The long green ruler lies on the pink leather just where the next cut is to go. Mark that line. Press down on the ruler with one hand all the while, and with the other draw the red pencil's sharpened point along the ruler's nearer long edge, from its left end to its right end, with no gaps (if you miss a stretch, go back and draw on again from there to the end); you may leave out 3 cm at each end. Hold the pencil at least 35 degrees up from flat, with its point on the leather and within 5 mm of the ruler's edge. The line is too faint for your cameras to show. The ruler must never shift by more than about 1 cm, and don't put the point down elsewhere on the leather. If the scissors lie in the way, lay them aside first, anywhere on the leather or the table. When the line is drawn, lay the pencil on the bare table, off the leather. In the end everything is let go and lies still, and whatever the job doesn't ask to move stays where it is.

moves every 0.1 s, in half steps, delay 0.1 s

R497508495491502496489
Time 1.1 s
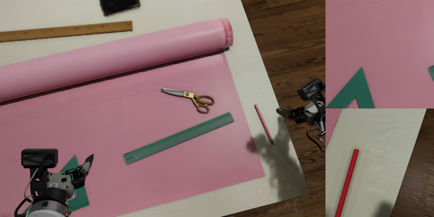C573 R604737330455560566584502554121e655747232 L441694280496555583600503503121e433713171

R494514492483502493489
R486524487467504486482e544442553
R481532481456506481488e572396572
R484540474446508470483
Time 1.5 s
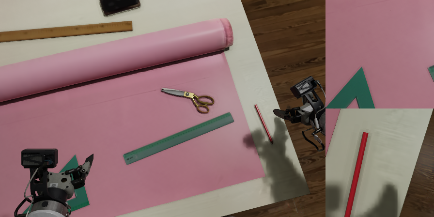C573 R601741327460574555586508551104e659740238 L441694280496555583600503503121e433713171

R489546474440510464488
R496546475437514459493
R495550473430518453500e466292624
R500552470426524451500e435286621
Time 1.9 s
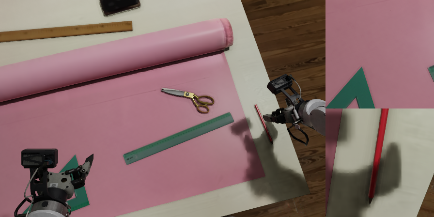C573 R594750321474593527588511547091e666715255 L441694280496555583600503503121e433713171

R513554473424528443500e405286619
R527542483434530444500e400306601
R544528497448530444500e401324582
R555506514468528453500e424360554
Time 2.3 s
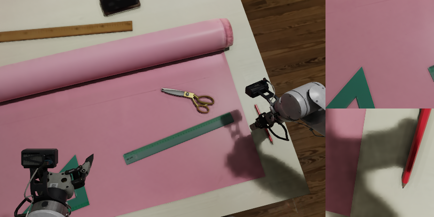C573 R587759313488599496590513542091e658698269 L441694280496555583600503503121e433713171

R553490526487522466500e451402528
R533484528500510482500e478452509
R507492510
hold
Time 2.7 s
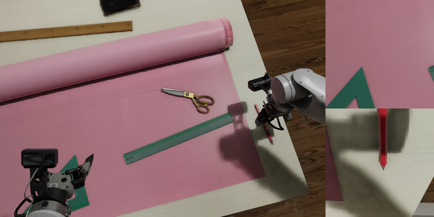C573 R594759316504599487595500531091e650683274 L441694280496555583600503503121e433713171

hold
hold
R506514486500500500466
R510526472500500500466
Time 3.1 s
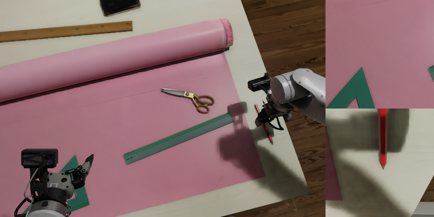C573 R594759315504599487595500532085e650683274 L441694280496555583600503503121e433713171

R516540458500500500460
R518542457500500500462e526496484
R517538459497500499473e518490488
R513520477499500498488
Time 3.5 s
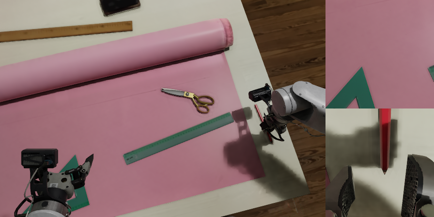C573 R596766308504599487595500532031e654684272 L441694280496555583600503503121e433713171

R504518491
R502524495
R504526491e496492502
R503520489e496486502
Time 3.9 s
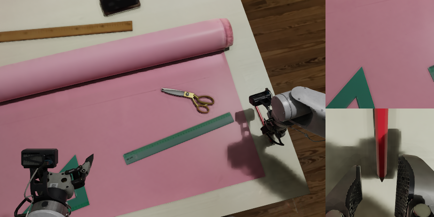C573 R597770306504599487595500532025e655684271 L441694280496555583600503503121e433713171

R503512496
R497512499
R499510498
R501512497
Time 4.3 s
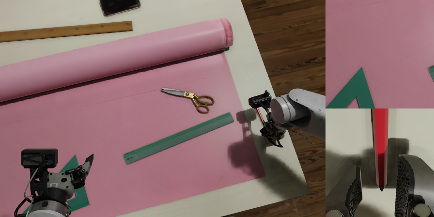C573 R598773306504599487595500532025e655683272 L441694280496555583600503503121e433713171

R500512500e493490504
R499514498e491490505
R504514498
R504514498
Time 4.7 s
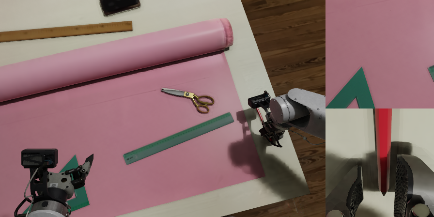C573 R597774306504599487595501531023e654682272 L441694280496555583600503503121e433713171

R504514498
R504514498
R504514498
R505514497
R505514497
R505514497
R505514497
R505514497
R505514497
R505514497
R505514497
R505514497
R504508498
R500502500
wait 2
R502504499500500500477
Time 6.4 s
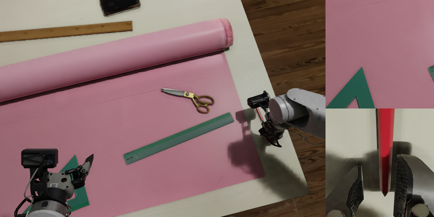C573 R597774306504599487595500532023e653682272 L441694280496555583600503503121e433713171

R502504499500500500477
R502502499500500500487
R502502499500500500494
R502502499500500500494
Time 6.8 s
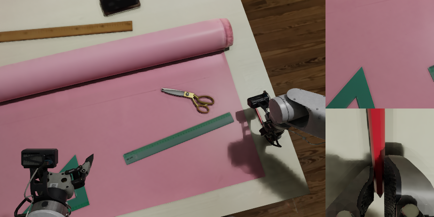C573 R597774306504599487595500532007e653681272 L441694280496555583600503503121e433713171

R502502499500500500494
R499476498
R497452499499498503494
R476446506508482519494
R458456511513466534493
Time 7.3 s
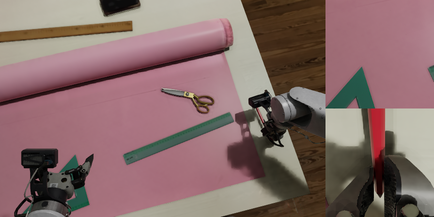C573 R596769305502599487594502535007e655680271 L441694280496555583600503503121e433713171

R447464508521456543494
R442466510525452548494
R440470507530452548494
R443474508535454545494
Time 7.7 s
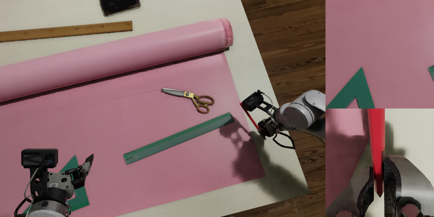C573 R585762308475597499573520565007e663682265 L441694280496555583600503503121e433713171

R443482503539456543494
R443484503540458542494
R445490502546458539494
R445494502549462537494
